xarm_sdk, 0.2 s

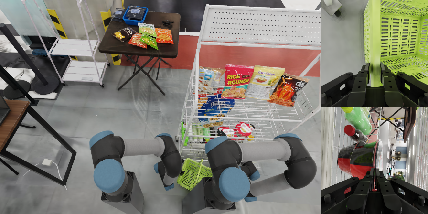R 440 -528 515, 93 27 -24, 23 6 97, 3. L 256 -135 189, -15 -35 -93, -36 -85 38, 17. Camera -165 48 1849, 56 2 -83, 6 -100 2
right.set_servo_cartesian([439.9, -527.9, 515.4, 103.8, -0.1, 106.0])
right.set_gripper_position(27)
left.set_servo_cartesian([256.4, -134.7, 188.5, 157.9, 0.0, -22.7])
left.set_gripper_position(168)

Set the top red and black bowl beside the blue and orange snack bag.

right.set_servo_cartesian([438.6, -529.3, 512.7, 104.0, 0.0, 106.0])
right.set_gripper_position(2)
left.set_servo_cartesian([256.3, -134.8, 188.6, 157.9, 0.0, -22.7])
left.set_gripper_position(2)
